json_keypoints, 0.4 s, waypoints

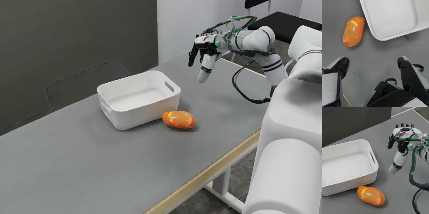R 408 132 169, 3 26 -97, 100 -9 1, 95, tips 38 8 149, 41 131 158, 11 69 89, -8 71 85, -27 74 81. Camera -651 618 802, 78 -26 -56, -31 -95 1
{"arm": {"points": [404.4, 101.0, 285.3, 350.6, 137.2, 169.1, 465.2, 127.2, 169.9], "thumb": [38.3, 7.9, 149.3], "index": [41.4, 130.5, 157.7], "middle": [10.6, 69.1, 89.2], "ring": [-8.3, 71.1, 84.6], "little": [-27.4, 74.1, 81.1]}}

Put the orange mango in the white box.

{"arm": {"points": [333.4, 204.2, 229.5, 284.5, 233.8, 109.4, 386.1, 180.1, 109.8]}}
